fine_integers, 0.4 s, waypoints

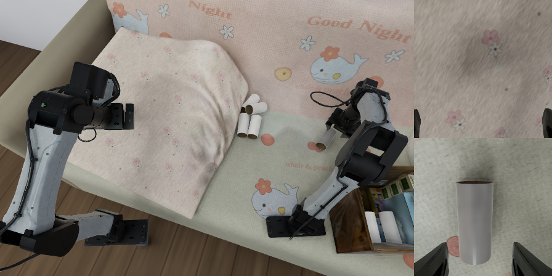R 331 -510 88, 8 -9 -99, -66 -75 2, 52. L 268 259 315, 49 1 -87, 0 -100 -1, 98. Camera -102 14 892, 46 -3 -89, -4 -100 1
33141,-51023,8807,28800,-10927,1597,5240,26827,25859,31493,-30279,107,-7874,9820

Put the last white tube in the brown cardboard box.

34078,-50942,2462,28882,-11185,1482,5330,26822,25869,31507,-30273,113,-7880,9820
